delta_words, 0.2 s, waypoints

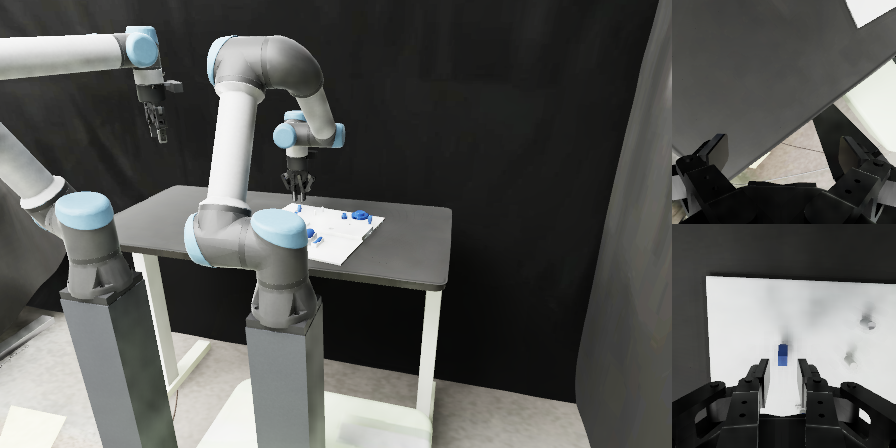R -138 518 1511, 0 100 1, 92 0 -38, 23. L -531 258 1304, -1 100 3, 56 3 -83, 85. Camera 585, 0 38 92, 100 1 0

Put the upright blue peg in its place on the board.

R left 1 down 6 away 1 tipaway 0
